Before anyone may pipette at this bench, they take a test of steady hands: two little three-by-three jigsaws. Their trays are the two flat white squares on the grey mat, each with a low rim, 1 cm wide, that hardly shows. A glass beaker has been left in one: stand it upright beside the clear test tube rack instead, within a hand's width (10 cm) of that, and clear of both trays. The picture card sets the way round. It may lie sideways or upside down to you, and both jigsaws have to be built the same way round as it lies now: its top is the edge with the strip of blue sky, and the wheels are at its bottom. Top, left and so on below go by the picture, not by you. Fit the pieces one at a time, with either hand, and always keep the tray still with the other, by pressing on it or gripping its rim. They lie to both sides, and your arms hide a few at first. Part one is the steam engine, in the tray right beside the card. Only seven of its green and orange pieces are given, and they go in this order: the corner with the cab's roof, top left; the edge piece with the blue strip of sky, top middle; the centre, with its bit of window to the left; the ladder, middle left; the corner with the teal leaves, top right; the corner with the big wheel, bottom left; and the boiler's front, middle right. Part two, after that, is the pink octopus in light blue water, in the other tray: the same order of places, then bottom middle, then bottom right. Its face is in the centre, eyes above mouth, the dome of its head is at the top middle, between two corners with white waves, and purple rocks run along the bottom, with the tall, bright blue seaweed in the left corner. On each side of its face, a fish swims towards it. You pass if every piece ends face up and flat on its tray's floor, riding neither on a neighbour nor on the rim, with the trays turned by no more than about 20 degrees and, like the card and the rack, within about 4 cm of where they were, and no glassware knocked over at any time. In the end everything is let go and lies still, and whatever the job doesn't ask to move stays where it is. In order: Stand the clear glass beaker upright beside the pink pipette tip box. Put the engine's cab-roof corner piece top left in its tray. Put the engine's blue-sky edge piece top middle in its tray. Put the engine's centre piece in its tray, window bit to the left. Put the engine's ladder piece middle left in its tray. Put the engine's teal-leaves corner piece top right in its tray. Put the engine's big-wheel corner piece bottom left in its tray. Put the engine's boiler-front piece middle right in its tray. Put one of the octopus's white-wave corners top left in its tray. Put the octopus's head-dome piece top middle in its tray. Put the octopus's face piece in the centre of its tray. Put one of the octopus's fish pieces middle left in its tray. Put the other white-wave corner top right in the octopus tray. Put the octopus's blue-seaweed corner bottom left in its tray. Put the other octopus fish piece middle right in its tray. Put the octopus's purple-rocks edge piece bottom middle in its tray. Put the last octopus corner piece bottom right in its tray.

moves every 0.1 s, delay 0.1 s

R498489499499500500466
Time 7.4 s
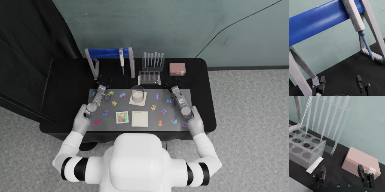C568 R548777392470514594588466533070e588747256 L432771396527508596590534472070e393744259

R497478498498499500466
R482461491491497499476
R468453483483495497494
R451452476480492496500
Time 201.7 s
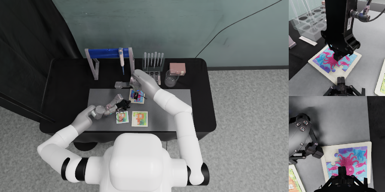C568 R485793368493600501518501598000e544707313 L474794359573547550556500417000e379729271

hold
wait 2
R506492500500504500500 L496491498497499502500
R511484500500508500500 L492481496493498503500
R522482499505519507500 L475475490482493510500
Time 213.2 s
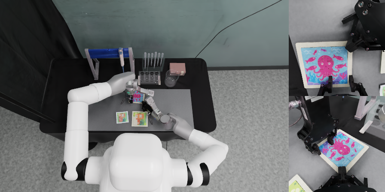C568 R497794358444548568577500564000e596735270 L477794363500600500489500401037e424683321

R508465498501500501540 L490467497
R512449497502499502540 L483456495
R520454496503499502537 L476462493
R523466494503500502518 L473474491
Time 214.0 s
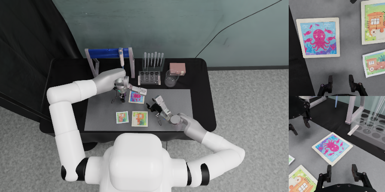C568 R510778353444548568577500563045e608723263 L464777359500600500489500401037e410671317

R495493501
R495493501
R495493501
R495493501
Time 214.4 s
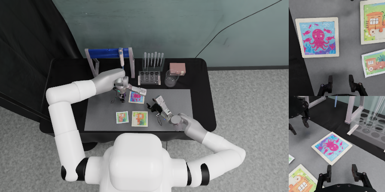C568 R510778353444548568577500563045e608723263 L464777359500600500490500401037e409671317

R496494501
R497496500
R498498500
hold
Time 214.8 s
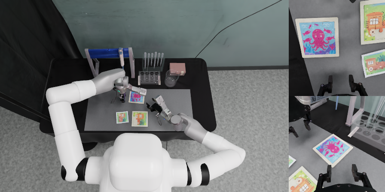C568 R509777353443546568577500564045e608723263 L464777359500600500490500401037e409671317

hold
hold
hold
hold
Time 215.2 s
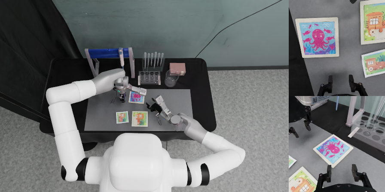C568 R509777353443546568577500564045e608723263 L464777359500600500490500401037e409671317

hold
hold
hold
hold
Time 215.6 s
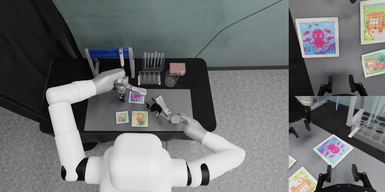C568 R509777353443546568577500564045e608723263 L464777359500600500490500401037e409671317

hold
hold
hold
hold
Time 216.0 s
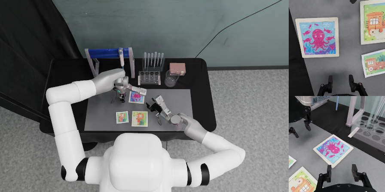C568 R509777353443546568577500564045e608723263 L464777359500600500490500401037e409671317

done
